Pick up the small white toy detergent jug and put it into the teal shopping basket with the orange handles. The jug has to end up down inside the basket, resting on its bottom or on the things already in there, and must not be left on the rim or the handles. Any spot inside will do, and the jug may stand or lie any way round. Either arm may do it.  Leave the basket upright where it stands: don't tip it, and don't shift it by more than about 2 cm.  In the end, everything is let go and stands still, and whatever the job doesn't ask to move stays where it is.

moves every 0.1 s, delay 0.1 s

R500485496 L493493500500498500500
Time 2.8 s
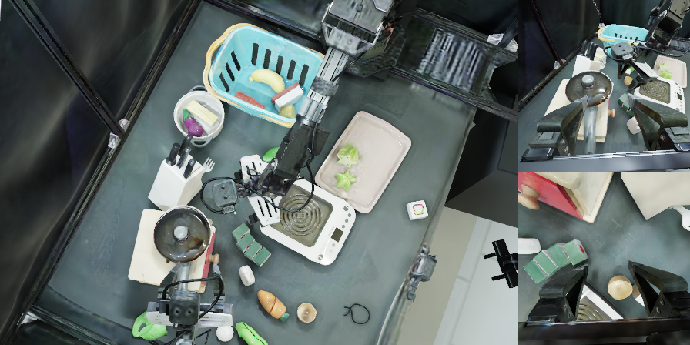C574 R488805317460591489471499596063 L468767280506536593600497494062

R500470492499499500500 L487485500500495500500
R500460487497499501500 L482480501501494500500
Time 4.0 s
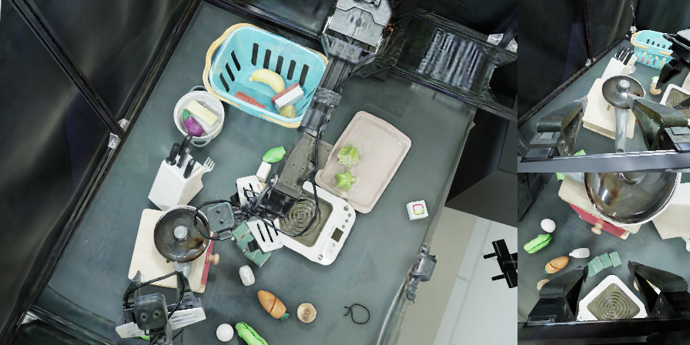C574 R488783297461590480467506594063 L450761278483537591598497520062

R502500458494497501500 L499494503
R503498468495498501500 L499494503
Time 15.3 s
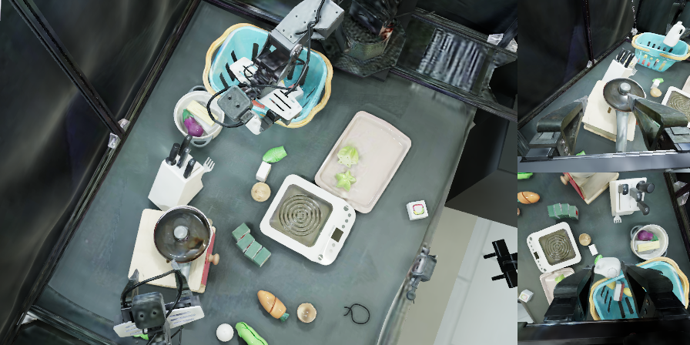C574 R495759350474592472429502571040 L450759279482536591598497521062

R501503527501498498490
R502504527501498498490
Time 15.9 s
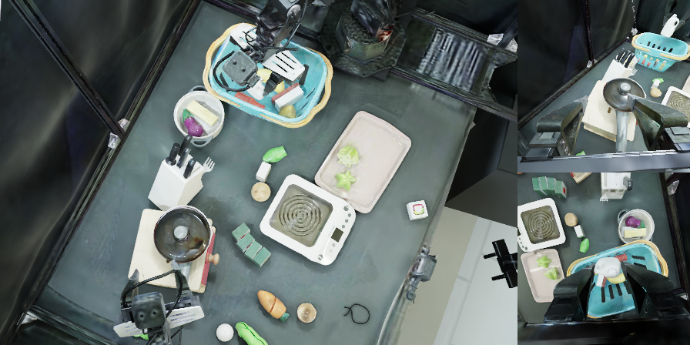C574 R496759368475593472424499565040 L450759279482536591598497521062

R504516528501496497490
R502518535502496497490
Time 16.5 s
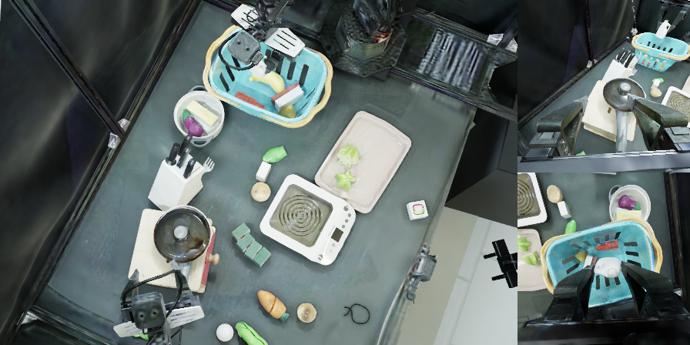C574 R497768383478594473420498560040 L450759279482536591598497521062

R500544506
R500543502
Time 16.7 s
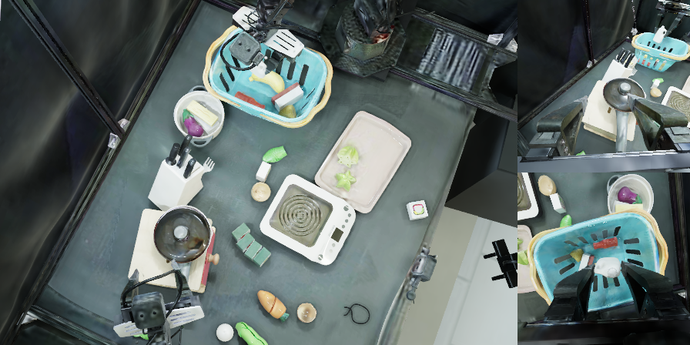C574 R497775385477594473420498560040 L450759279482536591598497521062

R500533501500501497490
R500528500500501497490
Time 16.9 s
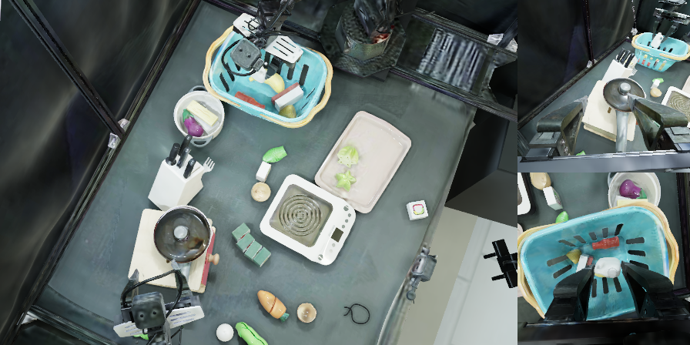C574 R497781386477594473420498560040 L450759279482536591598497521062

R501526499
R501525500
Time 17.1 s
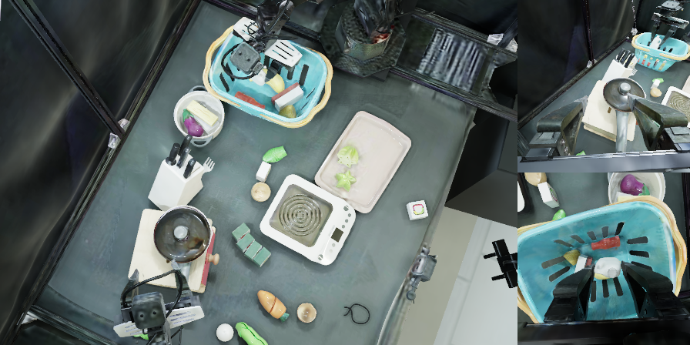C574 R497785386477594473420498560040 L450759279482536591598497520062

R501521500
R501519499
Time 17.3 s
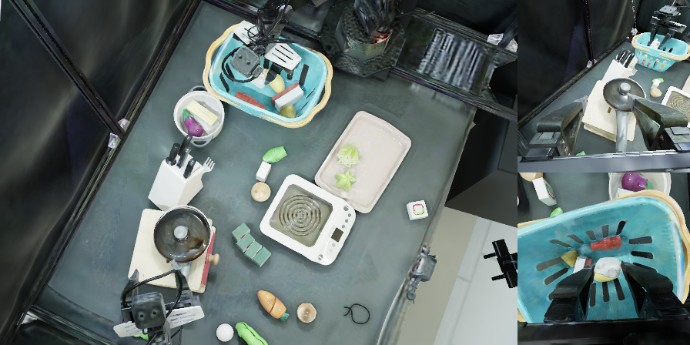C574 R497788386478594473420498560040 L450759279482536591598497520062

R501517500
R501515500
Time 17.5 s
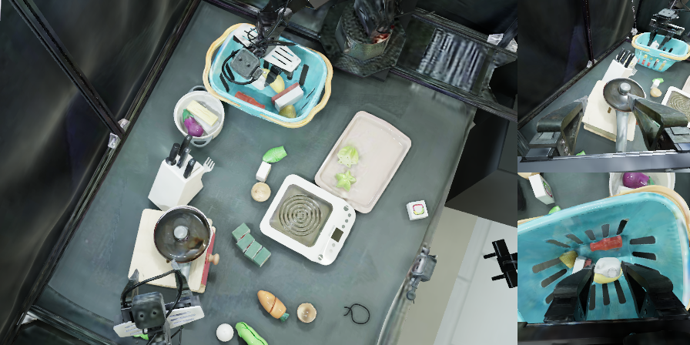C574 R497790386478594473420498560040 L450759279482536591598497520062

R501514500
R502515500
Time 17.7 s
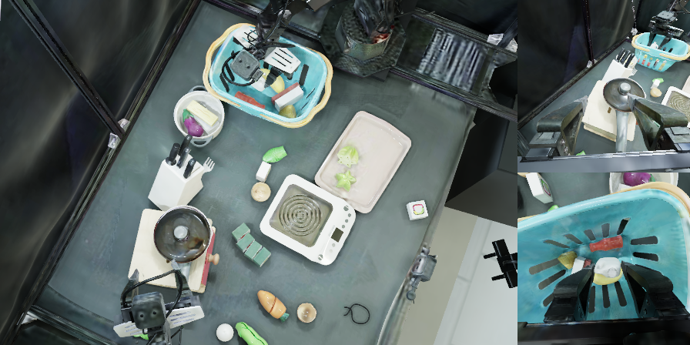C574 R497792386478594473420498560040 L450759279482536591598497520062

R502514500
R502512500
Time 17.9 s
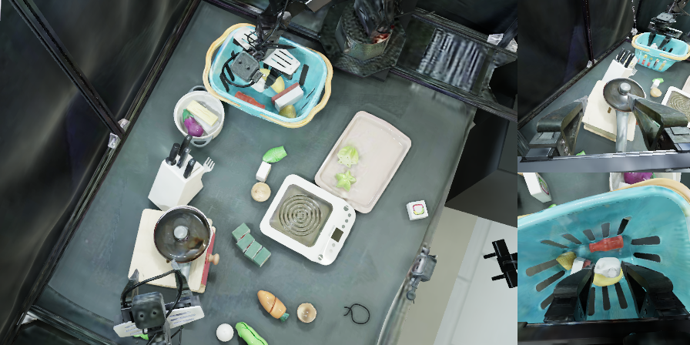C574 R497793386477594473420498560040 L450759279482536591598497520062

R502509500
R502506500
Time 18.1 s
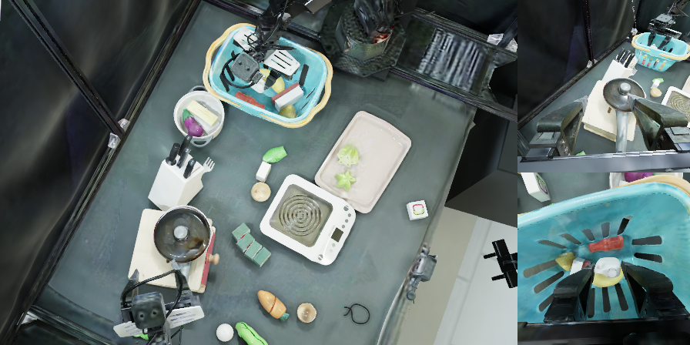C574 R497794386477594473420498560040 L450759279482536591598497520062

R502506500
R502506500
R502506500
R502506500
R502506500
R502506500
R502506500
R502506500
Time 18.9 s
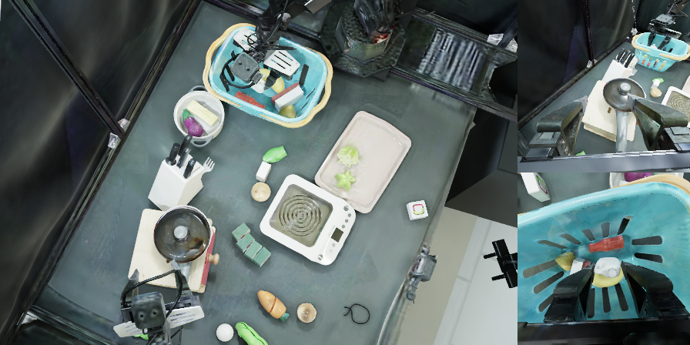C574 R497794386478594473420498560040 L450759279482536591598497520062

R502504500
R502504501
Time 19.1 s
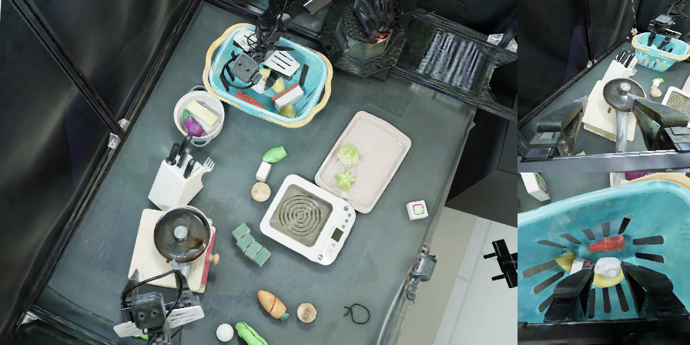C574 R497795386478594473420499560040 L450759279482536591598497520062

R502504500
R502504500
R501503500
R502504500
R502504500
R502504500
R502504500
R501504500
R501503500
R501503500
R502504500
R501503500
R501506500
R501510500
R501511500
R501511500
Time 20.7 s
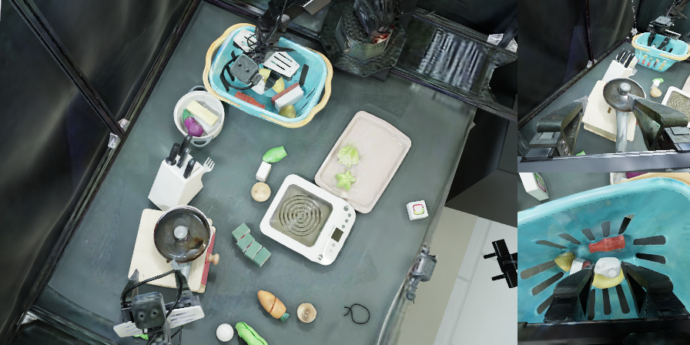C574 R497796386478594473420499560040 L450759279482536591598497520062

R501511500
R501510500
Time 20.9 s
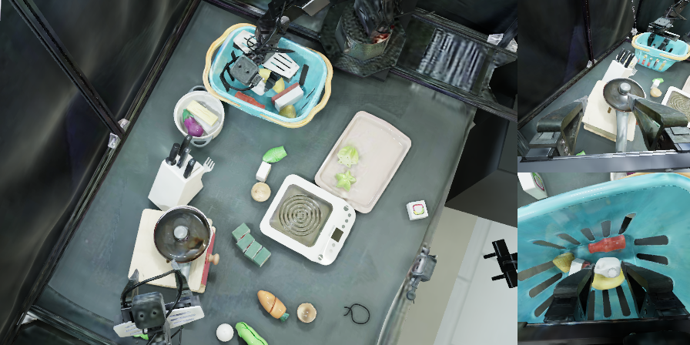C574 R497797386478594473420499560040 L450759279482536591598497520062

R502511500
R501512500
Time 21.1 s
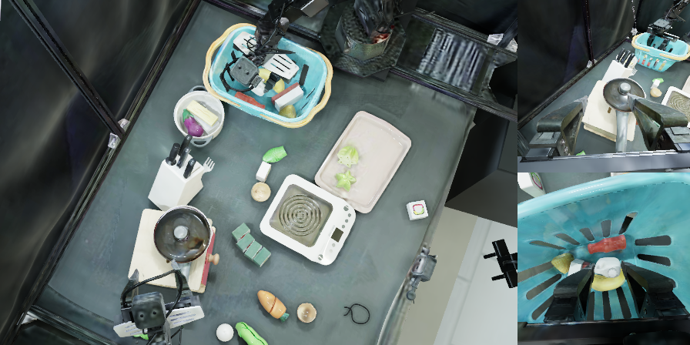C574 R497798386478594473420499560040 L450759279482536591598497520062

R501511500
R502511500
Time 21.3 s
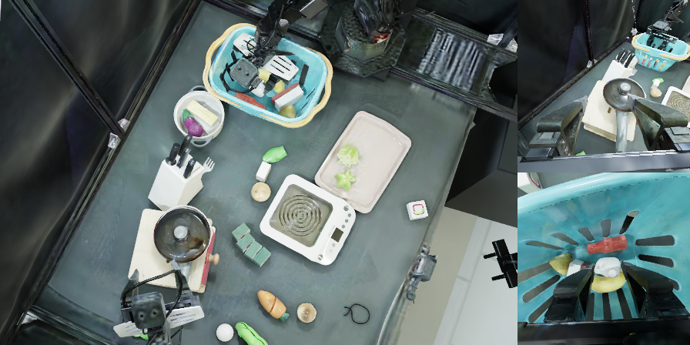C574 R497800386478594473420499560040 L450759279482536591598497520062

R502511500
R502511500
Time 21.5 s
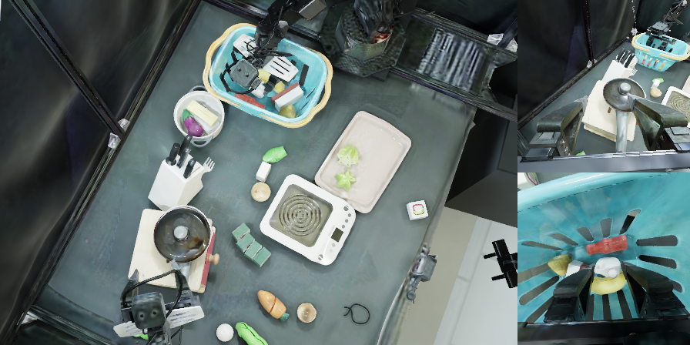C574 R497801386478594473420499560040 L450759279482536591598497520062

R502511500
R502512500
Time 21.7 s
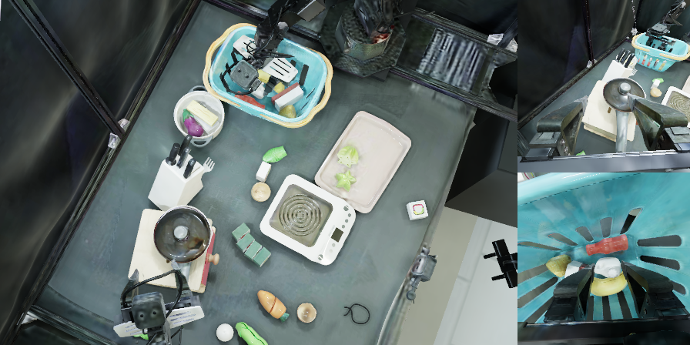C574 R497802386478594473420499560040 L450759279482536591598497520062

R502511500
R502511501
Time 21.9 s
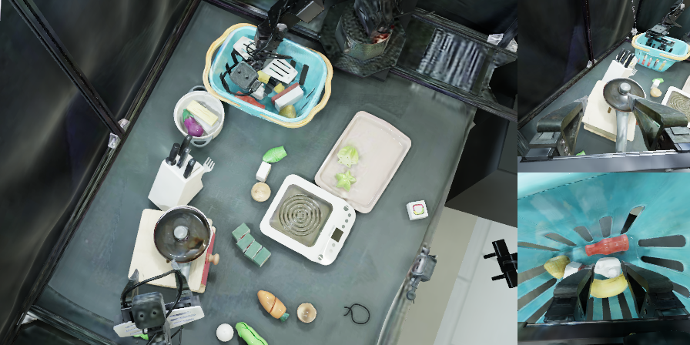C574 R496804386478594473420499560040 L450759279482536591598497520062

R502512501
R502511500
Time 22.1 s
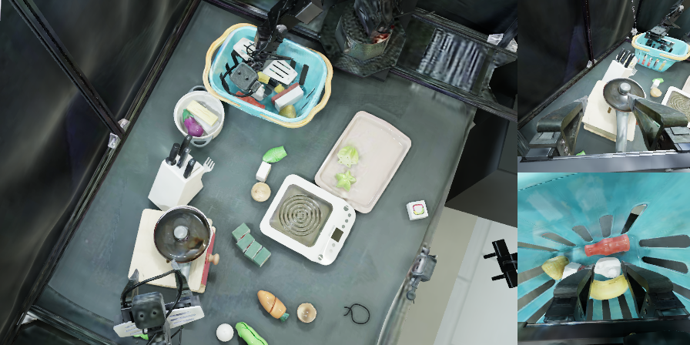C574 R496805385478594473420499560040 L450759279482536591598497520062

R500500500500500500490
R500500500
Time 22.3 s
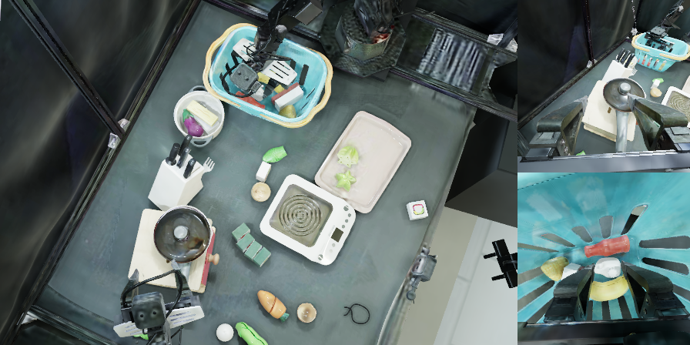C574 R496805385478594473420498560040 L450759279482536591598497520062

R501502500
R501502500
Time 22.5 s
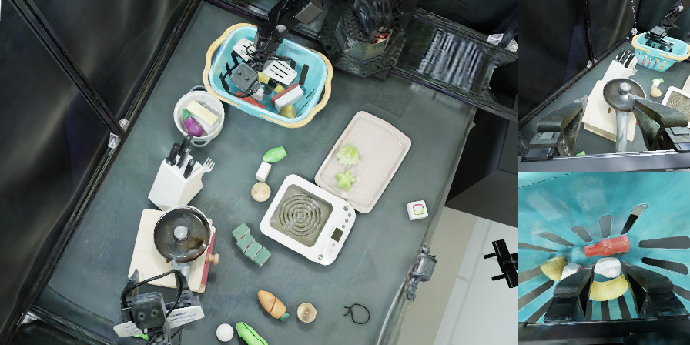C574 R496805385477594473420498560040 L450759279482536591598497520062

hold
R501502500500500499519
R501502500500500499519
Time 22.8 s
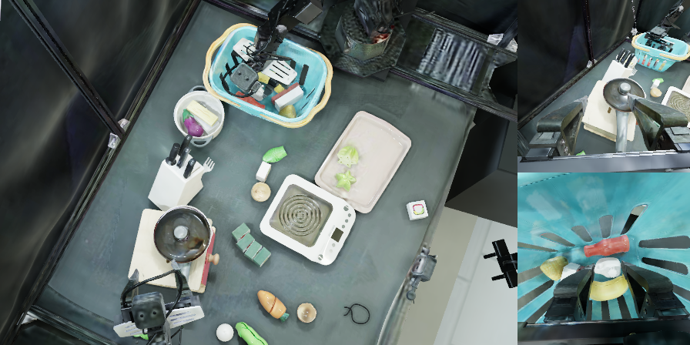C574 R496805385477594473420498560040 L450759279482536591598497520062

R501502500500500499516
hold
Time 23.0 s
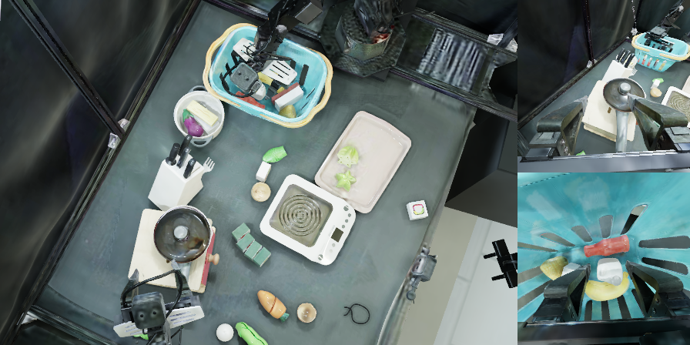C574 R496805385477594473420498560056 L450759279482536591598497520062

R501502500
R502502499
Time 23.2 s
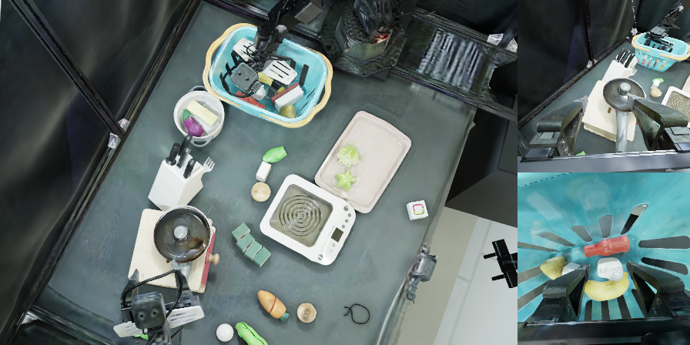C574 R496805385477594473420498559057 L450759279482536591598497520062

R501502499
R501482499
R500462500
R498448499
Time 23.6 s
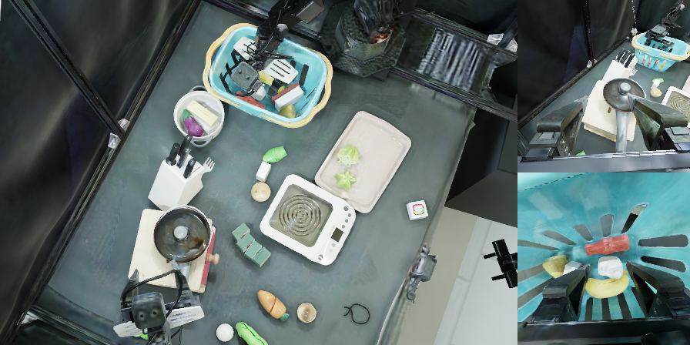C574 R497802386478594473420498559057 L450759279482536591598497520062

R497445499
R497445499
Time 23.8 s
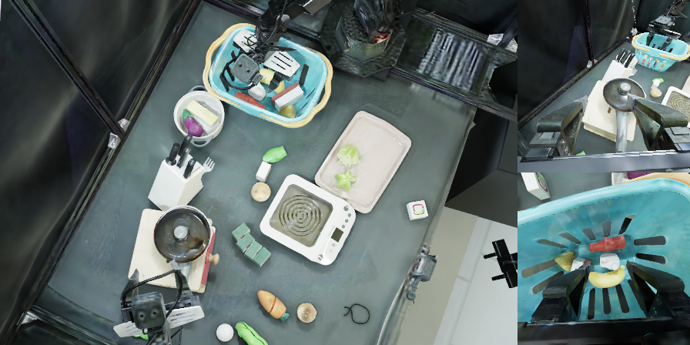C574 R497793385479594473419499559057 L450759279482536591598497520062

R497443500
R496443500
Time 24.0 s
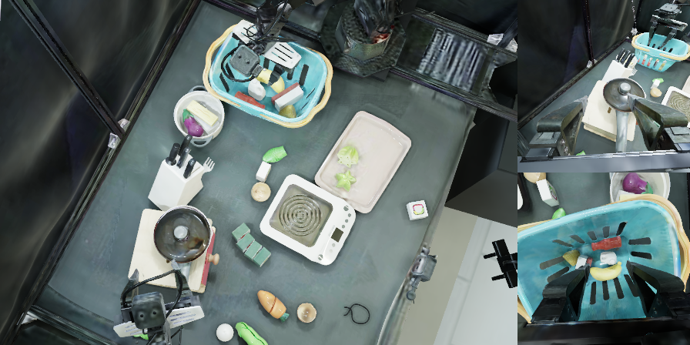C574 R497783385479594473419498559057 L450759279482536591598497520062

R497443499
R497463499
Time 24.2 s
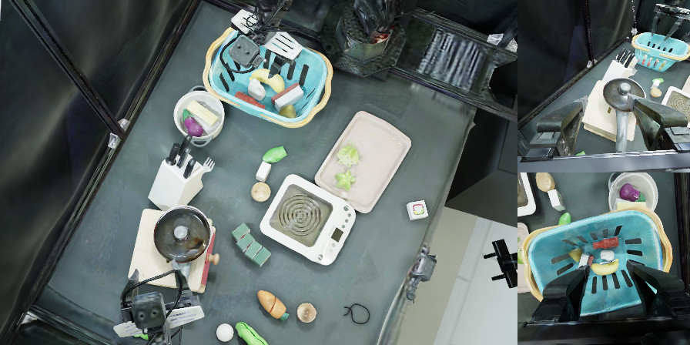C574 R497774385479594473419498558057 L450759279482536591598497520062

R497482499
R496494499
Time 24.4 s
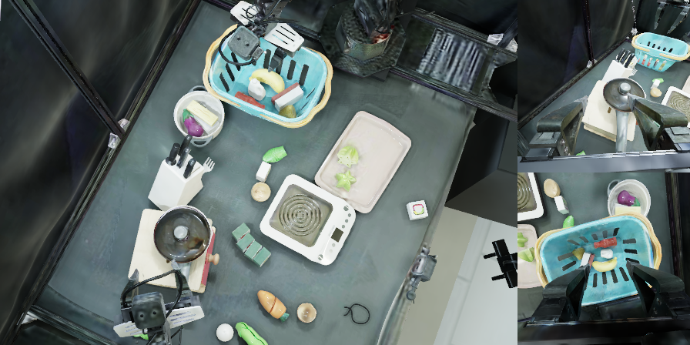C574 R497768385479594473419498558057 L450759279482536591598497520062

R496496499
R496497499
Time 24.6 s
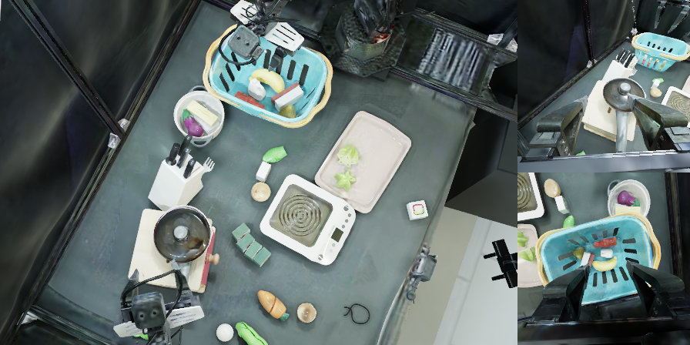C574 R497767385479594473419498558057 L450759279482536591598497520062

R496498499
R496497499
R496497498
R496497498
R496498499
R497497498
R497498498
R496498499
R497497498
R497497498
R496497498
R497498499
R497498499
R497498498
R497498498
R497498498
R496497498
R497498499
R497498499
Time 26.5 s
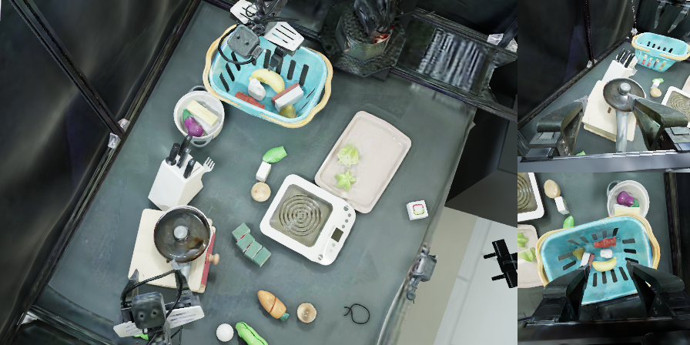C574 R497767386478594473419498559057 L450759279482536591598497520062

R497498499
R497499499
R497499499
R497499499
R497499499
R497499499
R497499499
R498499499
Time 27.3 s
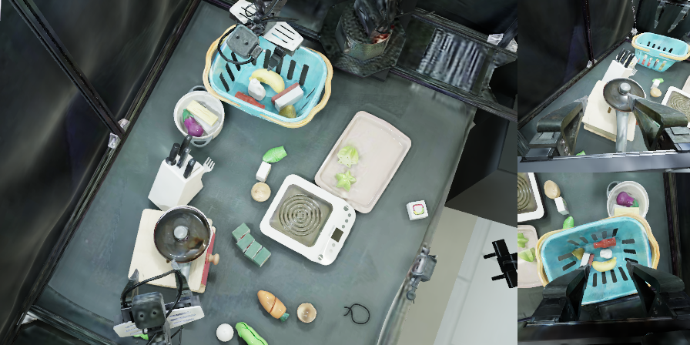C574 R496767385478594473419498559057 L450759279482536591598497520062

hold
hold
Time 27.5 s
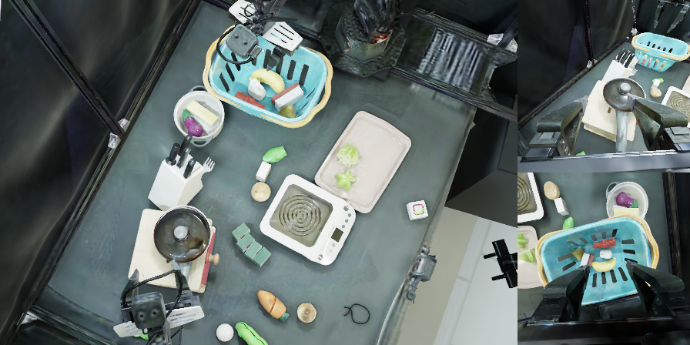C574 R496767385478594473419498559057 L450759279482536591598497520062

hold
hold
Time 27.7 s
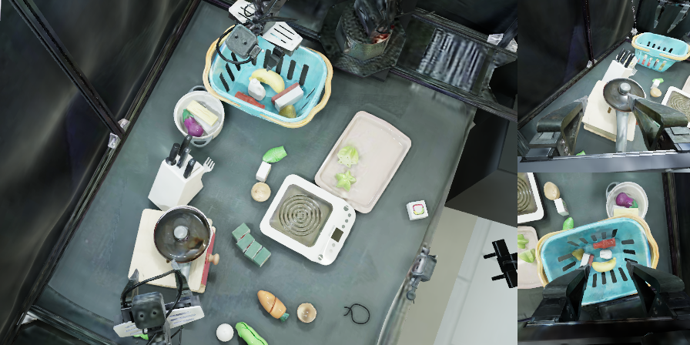C574 R496767385478594473419498559057 L450759279482536591598497520062

done
